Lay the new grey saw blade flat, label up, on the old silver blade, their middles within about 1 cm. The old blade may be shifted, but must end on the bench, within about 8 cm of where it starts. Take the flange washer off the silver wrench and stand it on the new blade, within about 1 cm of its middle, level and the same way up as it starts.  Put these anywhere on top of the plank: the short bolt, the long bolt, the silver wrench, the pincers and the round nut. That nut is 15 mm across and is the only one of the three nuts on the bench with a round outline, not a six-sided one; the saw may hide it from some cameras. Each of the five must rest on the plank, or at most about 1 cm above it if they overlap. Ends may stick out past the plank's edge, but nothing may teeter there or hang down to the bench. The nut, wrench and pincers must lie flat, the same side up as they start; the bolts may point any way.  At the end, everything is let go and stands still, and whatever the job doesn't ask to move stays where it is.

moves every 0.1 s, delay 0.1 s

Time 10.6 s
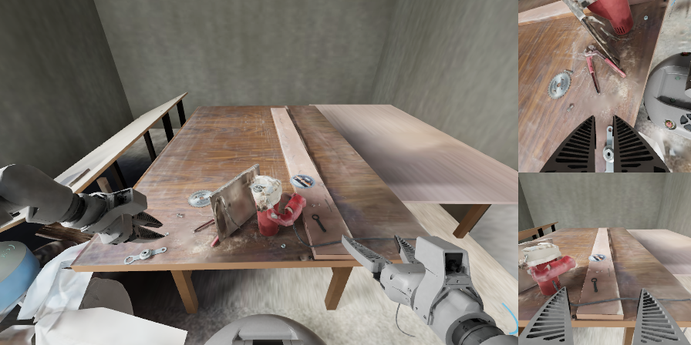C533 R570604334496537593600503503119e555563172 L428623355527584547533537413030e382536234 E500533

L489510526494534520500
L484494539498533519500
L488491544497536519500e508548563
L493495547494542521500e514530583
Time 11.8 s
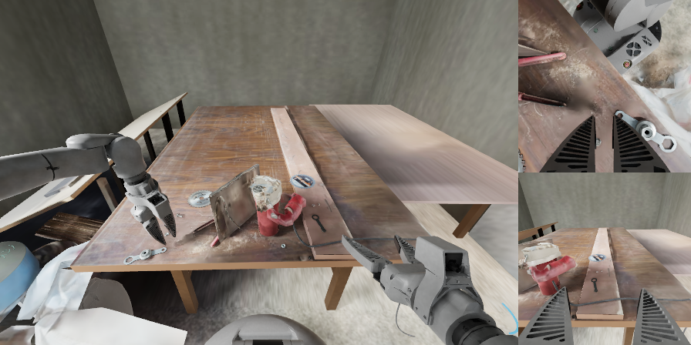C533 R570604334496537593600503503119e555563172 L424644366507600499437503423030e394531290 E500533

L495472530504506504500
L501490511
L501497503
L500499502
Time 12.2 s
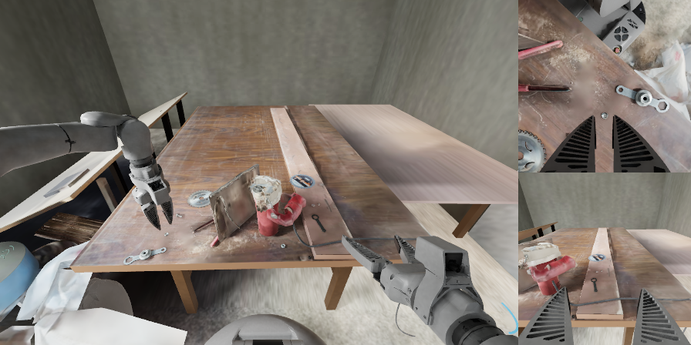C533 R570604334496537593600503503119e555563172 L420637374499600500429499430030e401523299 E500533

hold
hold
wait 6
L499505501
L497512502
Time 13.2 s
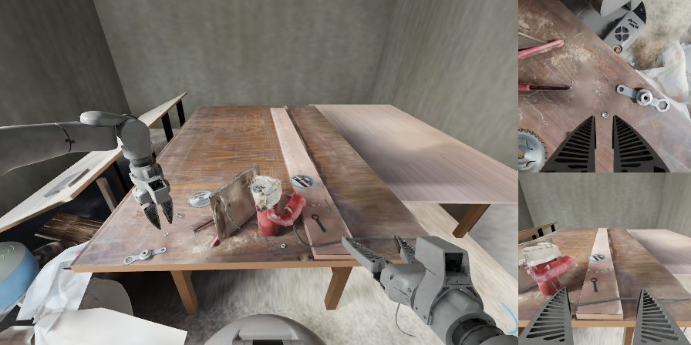C533 R570604334496537593600503503119e555563172 L420636374500600500429500430030e401523300 E500533

L495517502
L495519501e508499508
L497513499e507494507
L499504506
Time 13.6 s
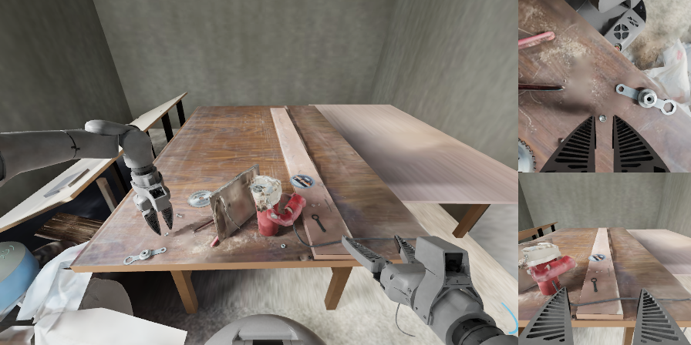C533 R570604334496537593600503503119e555563172 L419644374499600499429499430030e403524302 E500533

L499506506
L498508501
L498509498
L498509498e505496504
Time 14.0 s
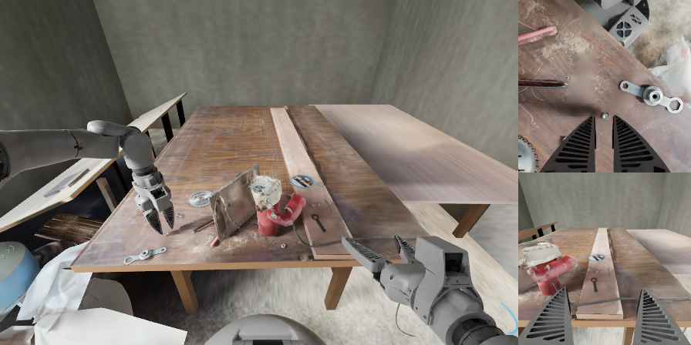C533 R570604334496537593600503503119e555563172 L419645376500600501429501430030e405523303 E500533

L498508498e505494505
L501499506
L501501504
L499504501
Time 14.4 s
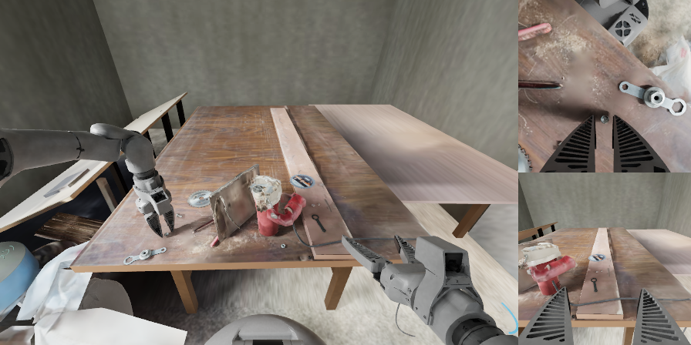C533 R570604334496537593600503503119e555563172 L419648376500600500429500430030e406522305 E500533

L499504500
L499505498
L499505498e504495503
L498504498e504494503
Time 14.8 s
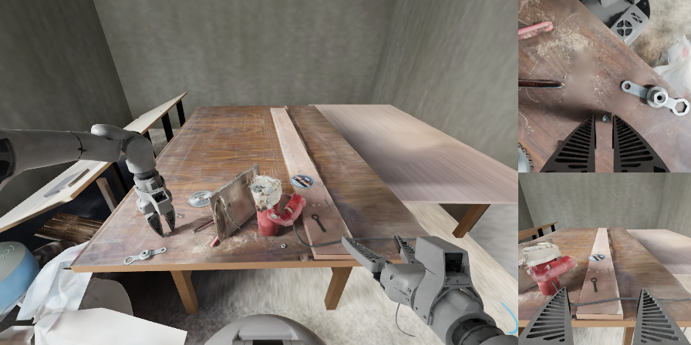C533 R570604334496537593600503503119e555563172 L419649376500600500429500430030e407522305 E500533

L500500500 B500500500
L500500500
L500497499
L498497499
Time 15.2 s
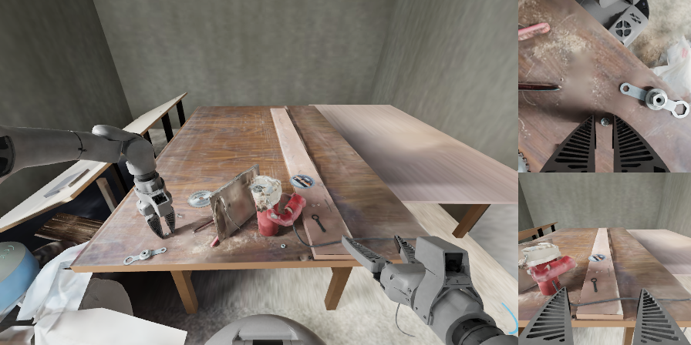C533 R570604334496537593600503503119e555563172 L419649375500600500429500430030e408521306 E500533

L498498500
hold
L498500501
L497501502
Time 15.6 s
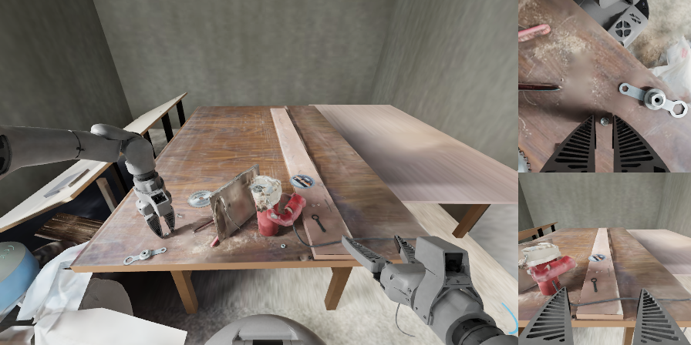C533 R570604334496537593600503503119e555563172 L419649375500600500429500430030e407521306 E500533

L497502502
L498503501
L499503500
L500502499e504498503
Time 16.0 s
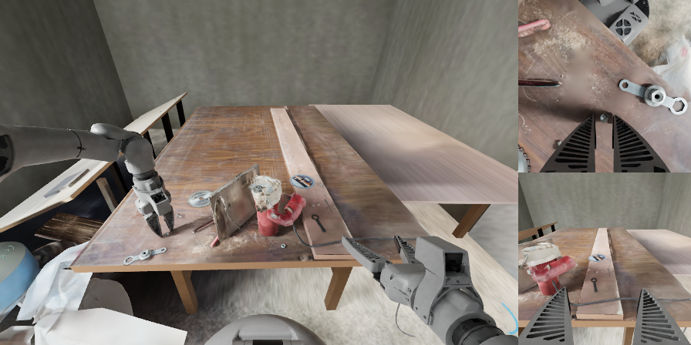C533 R570604334496537593600503503119e555563172 L418649376499600501429500430030e408521306 E500533

L500502499e504498503
L500498502
hold
hold
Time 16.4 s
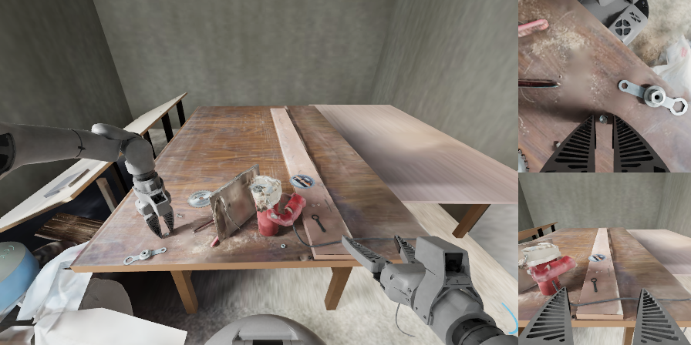C533 R570604334496537593600503503119e555563172 L418649376499600500429500430030e409520307 E500533

hold
L500502500
L500502500
L500502500
L499502500
L499502500
L499502499
L500502499
L500502499
L499502499
L500502499
L500502499
L500502499
L500502499
L500502499
L499502499
hold
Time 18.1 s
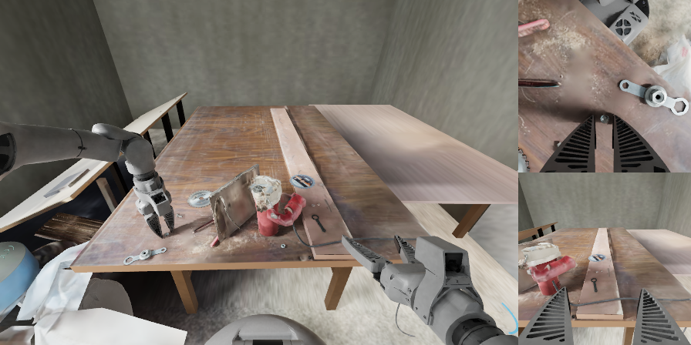C533 R570604334496537593600503503119e555563172 L418649376500600500429500430030e409520307 E500533

hold
hold
hold
L500501500
L500502500
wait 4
L500501500500499500495
L500501500500499500495
L500501500500500500495
L500501500500500500495
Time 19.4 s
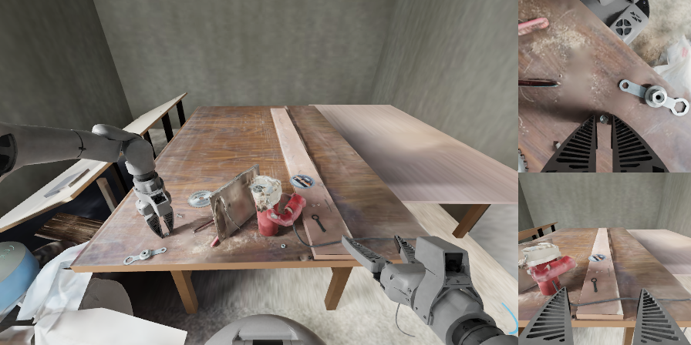C533 R570604334496537593600503503119e555563172 L418650376499600500429500429025e409521307 E500533

L500501500500500500495
L500501500500500500495
L500501500500500500495
L500501500500500500495
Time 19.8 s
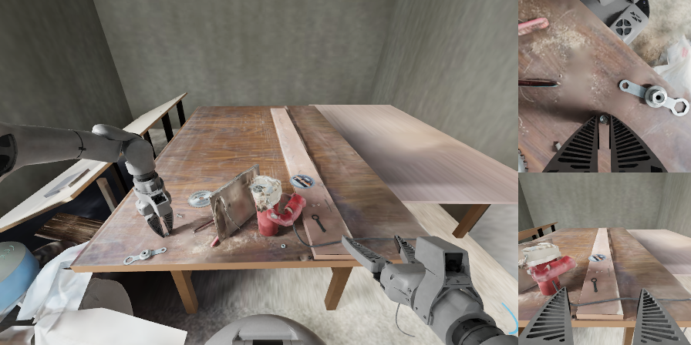C533 R570604334496537593600503503119e555563172 L418650376500600500429500429018e409521307 E500533

L500501500500500500495
L500500500500500500495
L500500500500500500495
L500501500500500500495
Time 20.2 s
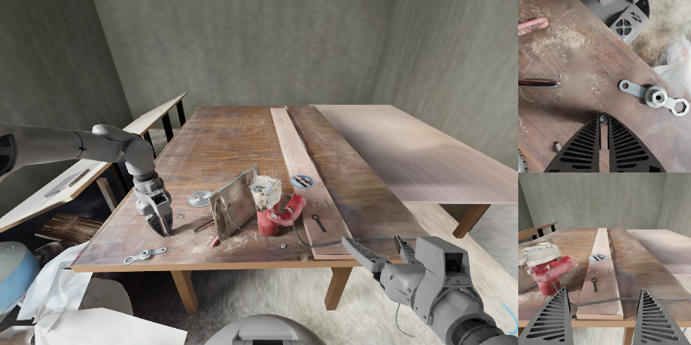C533 R570604334496537593600503503119e555563172 L418650376500600500429500429013e409521307 E500533

L500500500500500500495
L500500500499500500507
hold
hold
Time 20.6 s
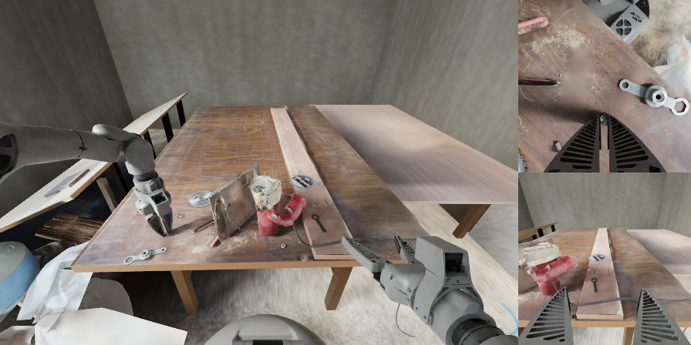C533 R570604334496537593600503503119e555563172 L418650376499600500429500429013e409521307 E500533

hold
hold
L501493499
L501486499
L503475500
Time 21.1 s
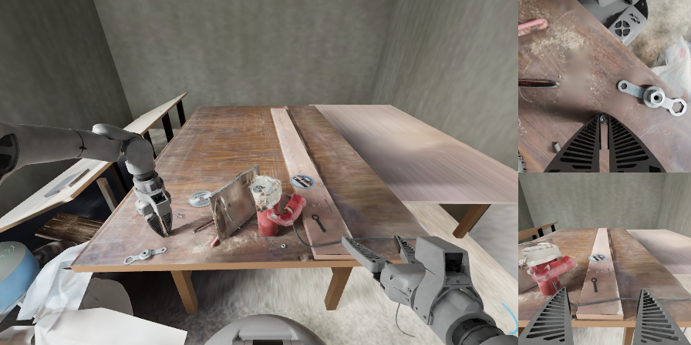C533 R570604334496537593600503503119e555563172 L418649375499600499429499430013e409520307 E500533

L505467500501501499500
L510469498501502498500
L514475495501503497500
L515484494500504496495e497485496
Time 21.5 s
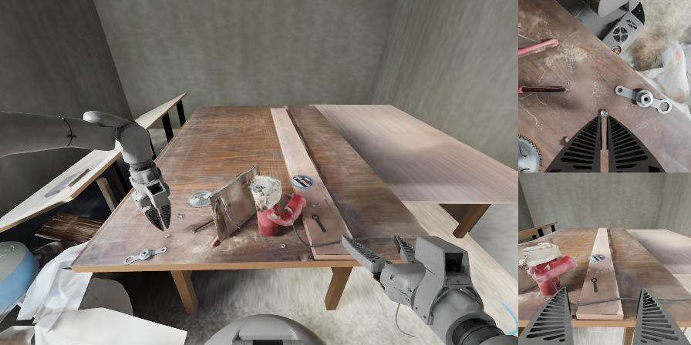C533 R570604334496537593600503503119e555563172 L421639373501600499427500431009e406515304 E500533

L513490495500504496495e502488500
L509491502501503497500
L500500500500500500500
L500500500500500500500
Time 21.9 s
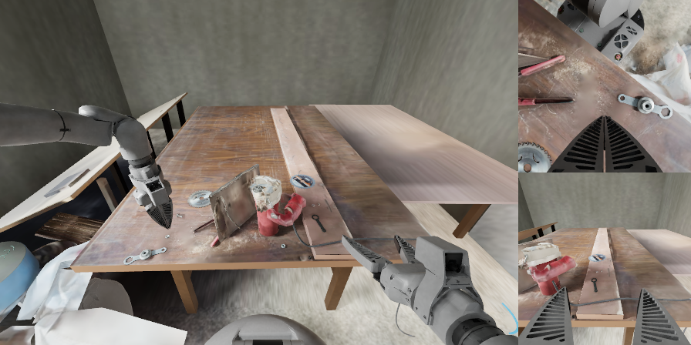C533 R570604334496537593600503503119e555563172 L424636371505600498425503434000e405511302 E500533

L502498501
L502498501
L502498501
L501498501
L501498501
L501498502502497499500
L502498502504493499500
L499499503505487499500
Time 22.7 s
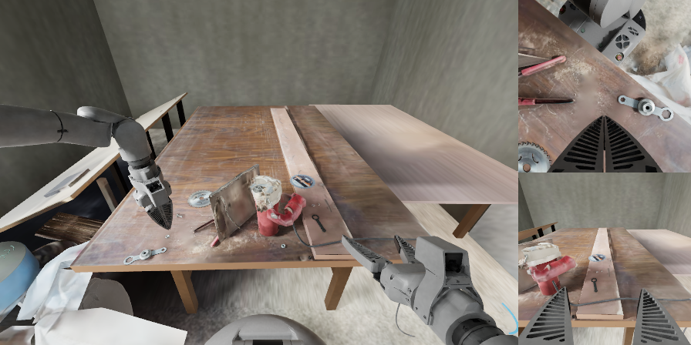C533 R570604334496537593600503503119e555563172 L425636371506600500427505432000e403511301 E500533

L497499502505483499500
L495499502503477500500
L496498502501472499500
L495499502499469500500
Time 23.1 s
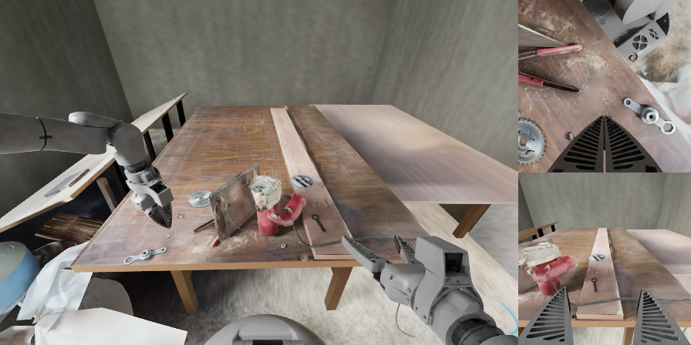C533 R570604334496537593600503503119e555563172 L424636372506600507453509412000e398510295 E500533

L494499502498468500500
L496498503497471500500
L496499503497473501500e510495511
L496501502496476502500
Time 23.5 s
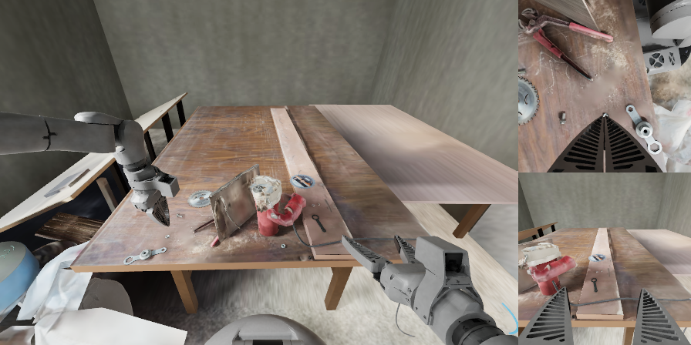C533 R570604334496537593600503503119e555563172 L423636372504600506489506401000e398510295 E500533

L495497505497478502500
L497497505498482502500
L496501502498484502500
L498501502498487501530
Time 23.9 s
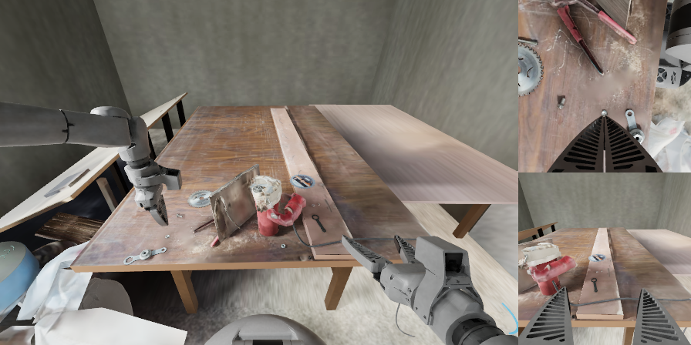C533 R570604334496537593600503503119e555563172 L421635373501600502519502402000e402509299 E500533

L498501501498490501530
L499501500499495501517
hold
hold
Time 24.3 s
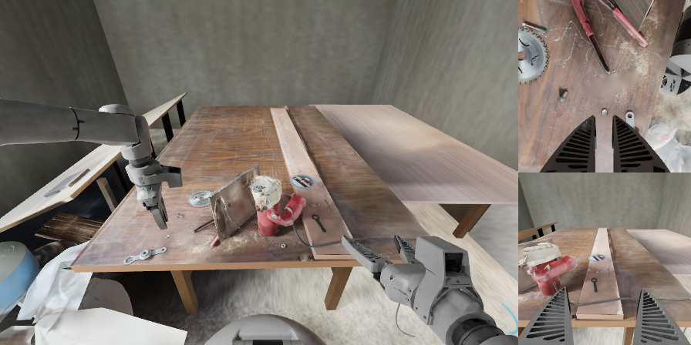C533 R570604334496537593600503503119e555563172 L421636374499600500529501404029e404509302 E500533

hold
hold
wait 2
L500506500
L499513500
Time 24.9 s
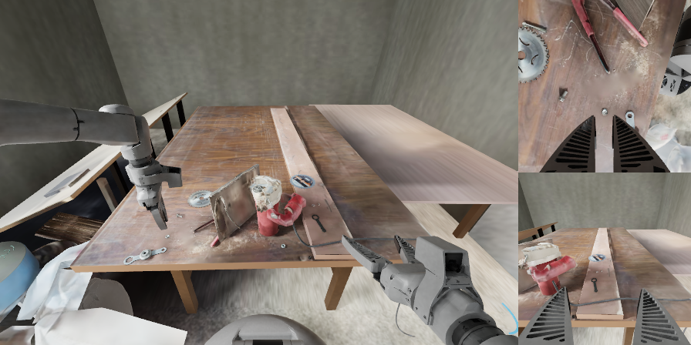C533 R570604334496537593600503503119e555563172 L421636374499600500530501404029e405510302 E500533

L499518499
L499518499499499499500
L500512499
L500510500
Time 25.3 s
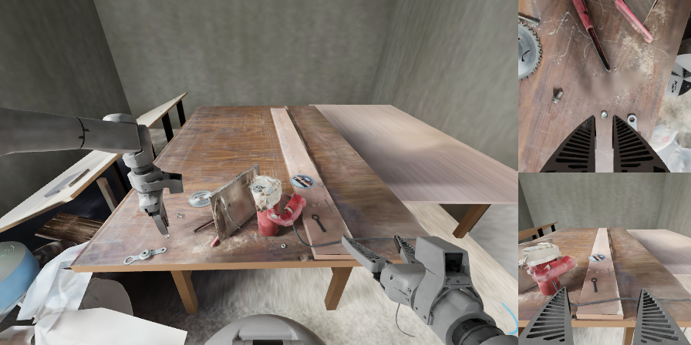C533 R570604334496537593600503503119e555563172 L420642373500600500531500405029e405513303 E500533

L500510501
L500509500
L500506500
L500505501
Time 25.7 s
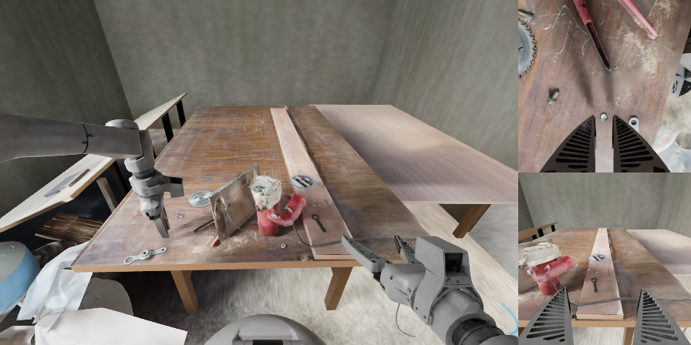C533 R570604334496537593600503503119e555563172 L420645373500600499531500405029e406515304 E500533

L500505501
L500506501
L500506501
L500506501
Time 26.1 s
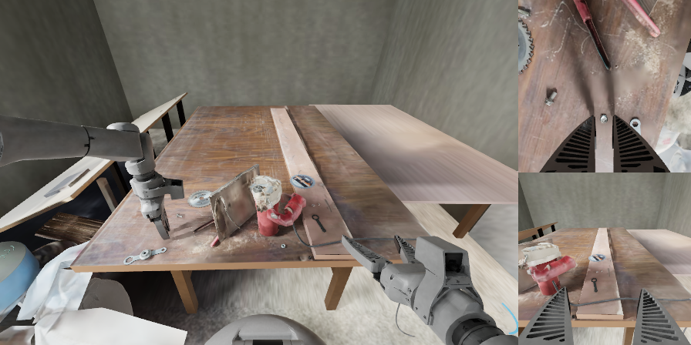C533 R570604334496537593600503503119e555563172 L420648373500600499531500405029e406516304 E500533

L501503501
hold
hold
hold
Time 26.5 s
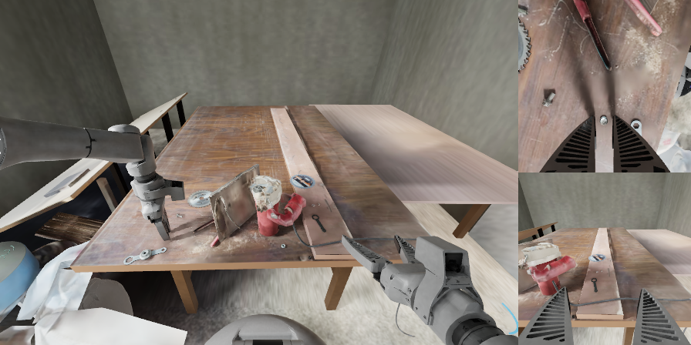C533 R570604334496537593600503503119e555563172 L420649373500600499531500405029e406516305 E500533

hold
L500501501
L499502500
L500503500
L500503500
L500502500
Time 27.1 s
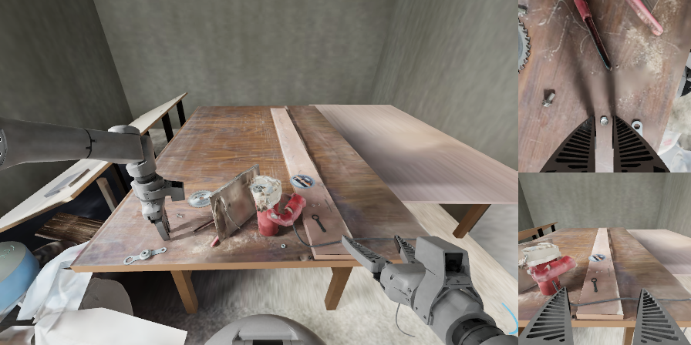C533 R570604334496537593600503503119e555563172 L420649373500600500531500405029e407517305 E500533

L500502500
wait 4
L499501500500501501495
L499501500500501501495
L499501499500500500495
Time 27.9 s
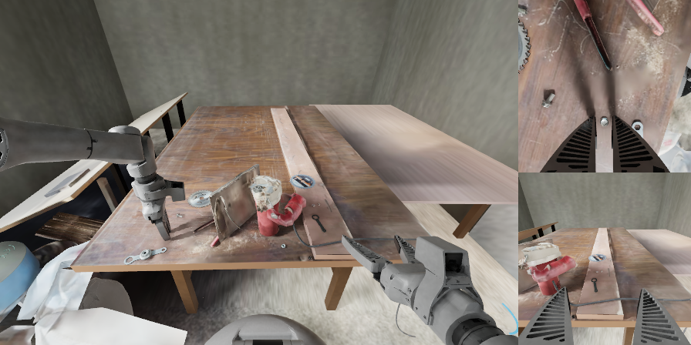C533 R570604334496537593600503503119e555563172 L421650373500600500531500405026e407517305 E500533

L498501499500500500495
L499501499500500500495
L500501499500500500495
L500501499500500500495
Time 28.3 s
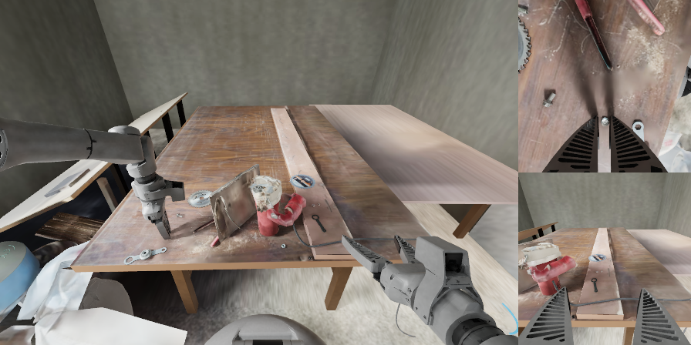C533 R570604334496537593600503503119e555563172 L420650374500600500531500405018e407517305 E500533

L499501498500500500495
L499501498500500500495
L500501499499500501495
L500501499499500501495
